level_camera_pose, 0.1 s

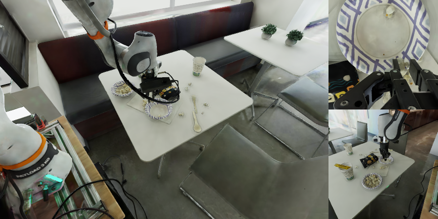R -66 572 571, 1 100 0, -94 1 -35, 22. Camera 646, 1 75 66, 100 -1 0
R484643393501600500406501465022

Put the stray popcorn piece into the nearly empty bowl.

R491648392500600500407500463021
